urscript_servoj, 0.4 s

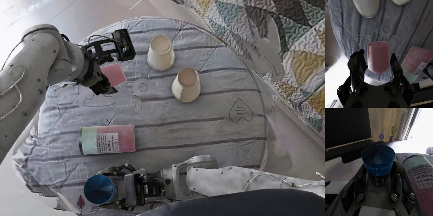R joints -50 -72 -3 -66 -64 -18 -34, 244 168 61, 0 100 -4, 100 0 0, 70. L joints 25 -64 -21 -59 39 -44 -50, 513 128 80, 9 -37 -93, -97 -26 1, 67. Camera 192 28 1028, 24 -2 -97, -10 -99 0
servoj([-0.8687, -1.2635, -0.0522, -1.1445, -1.1231, -0.3191, -0.5944]) # right
rq_move(107) # right
servoj([0.4303, -1.1217, -0.3659, -1.0345, 0.6845, -0.7755, -0.8759]) # left
rq_move(114) # left

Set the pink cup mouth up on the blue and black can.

rq_move(159) # right
servoj([0.4643, -1.0347, -0.4383, -1.1073, 0.3334, -0.6583, -1.0968]) # left
rq_move(176) # left
